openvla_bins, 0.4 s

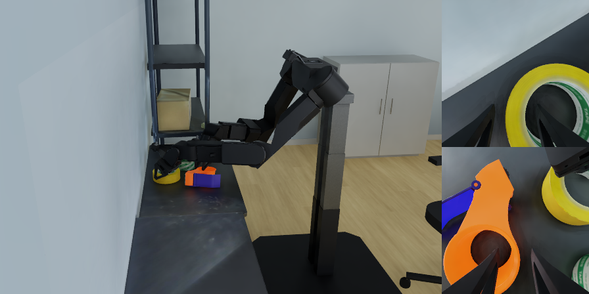R -90 86 1934, -35 93 -11, -77 -23 60, 38. L -259 118 1890, -55 64 54, 45 -31 83, 47. Camera 796, 0 -94 -34

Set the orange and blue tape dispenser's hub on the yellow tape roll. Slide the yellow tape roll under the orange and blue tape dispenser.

129 128 127 128 128 130 0 127 129 125 129 128 128 0
